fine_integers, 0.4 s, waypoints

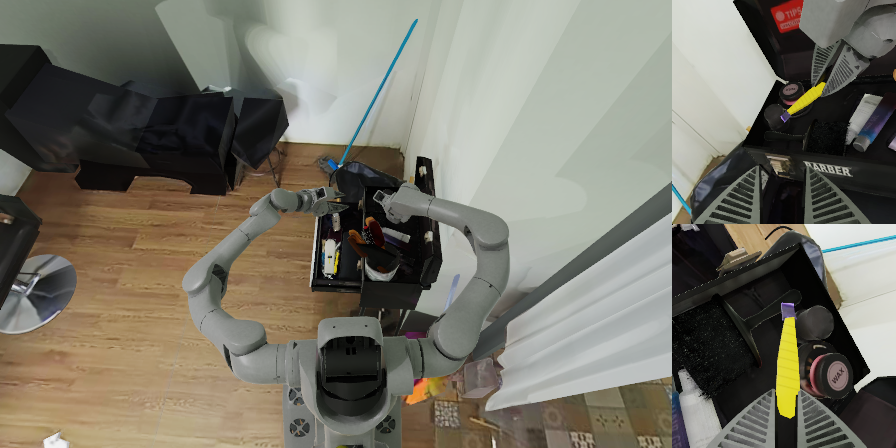R 655 -242 94, 52 -15 -84, 65 -57 50, 16. L 651 -24 173, 40 -69 -61, -91 -23 -34, 37. Camera -163 38 1340, 52 -2 -85, -4 -100 0
65537,-24165,9412,24223,11837,5811,1554,65117,-2442,17298,19234,-17539,12250,3704

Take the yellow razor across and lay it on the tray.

64644,-26532,3812,25059,8736,5179,1042,65114,-2372,17361,19304,-17525,12216,3790
